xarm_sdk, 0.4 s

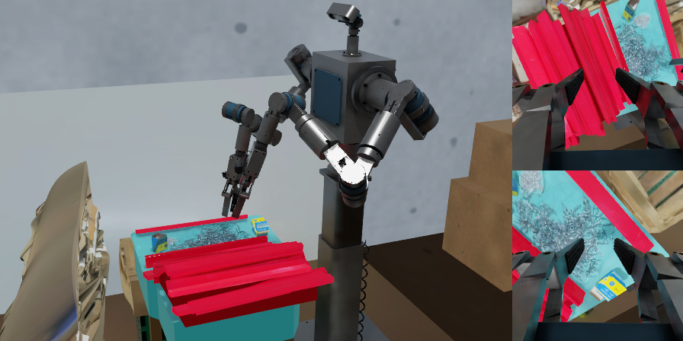R 446 -33 76, 21 0 -98, -71 -69 -15, 52. L 512 256 212, 32 -12 -94, -34 -94 0, 56. Camera 982 1739 908, -32 -88 -34, -94 34 0
right.set_servo_cartesian([446.4, -32.6, 75.5, -171.5, -8.3, -46.9])
right.set_gripper_position(474)
left.set_servo_cartesian([511.8, 256.2, 212.3, 179.8, -20.1, -19.9])
left.set_gripper_position(511)

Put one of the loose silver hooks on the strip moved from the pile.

right.set_servo_cartesian([431.8, 12.2, 87.0, -179.3, 9.1, -67.7])
right.set_gripper_position(471)
left.set_servo_cartesian([511.8, 256.1, 212.3, 179.8, -20.1, -19.8])
left.set_gripper_position(525)
